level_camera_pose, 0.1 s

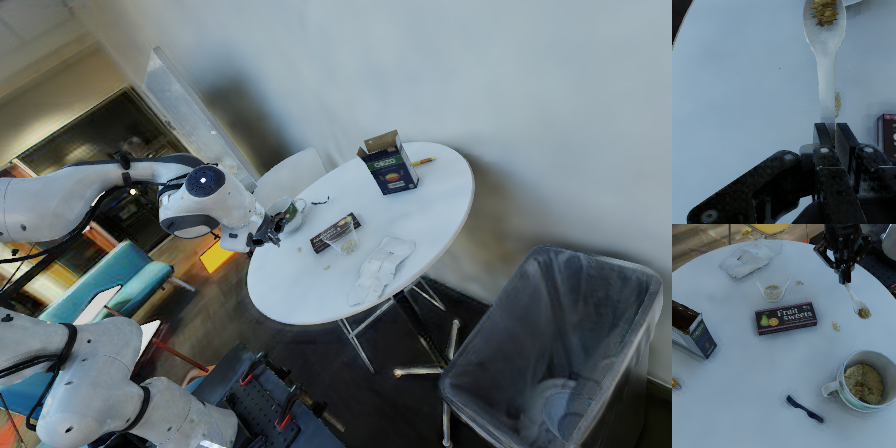R -427 403 725, -23 80 55, 93 2 36, 10. Camera 515, -29 50 82, 87 50 0
R393601431477580555593502536010

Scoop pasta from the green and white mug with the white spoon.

R392606420482583553595500531000
